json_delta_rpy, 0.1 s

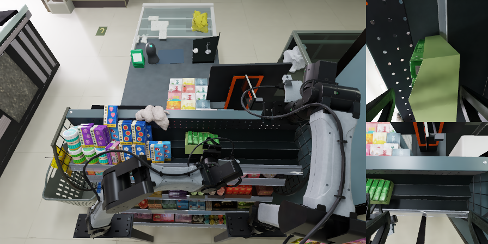R 280 -328 296, 45 1 -89, 0 -100 -2, 98. L 270 -119 91, 91 -2 -42, -41 11 -90, 80. Camera -80 -27 825, 54 1 -84, -1 -100 -2

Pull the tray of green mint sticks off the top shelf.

{"left": {"position": {"x": -0.1, "y": 0.1, "z": -0.6}, "rotation": {"roll": -0.1, "pitch": 0.2, "yaw": -0.2}, "grip": 0.81}}
